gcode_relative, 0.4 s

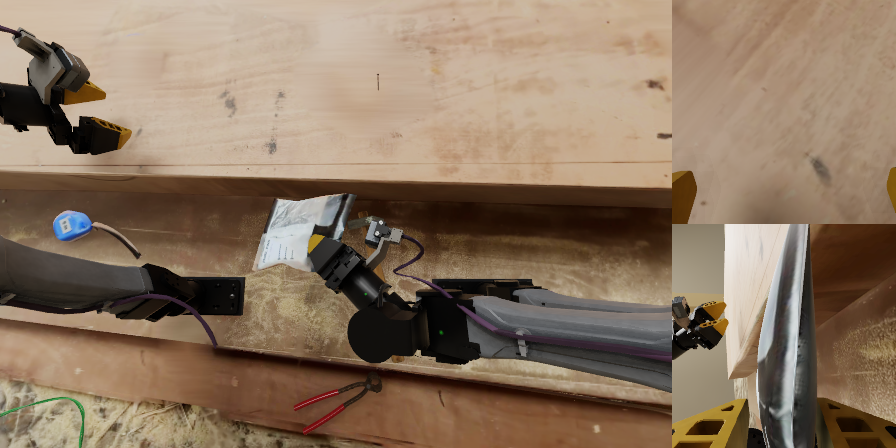R 101 29 179, 68 67 -32, -13 -31 -94, 30. L 337 417 193, 39 -51 -77, -79 -62 1, 93. Camera 59 -3 616, 17 1 -98, 1 -100 -1

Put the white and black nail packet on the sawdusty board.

T1 G91 G1 X-6.7 Y23.0 Z-51.4 A-2.8 B3.5 C10.1 S0.0
T2 G91 G1 X0.0 Y0.0 Z0.0 A0.0 B0.0 C0.0 S93.0
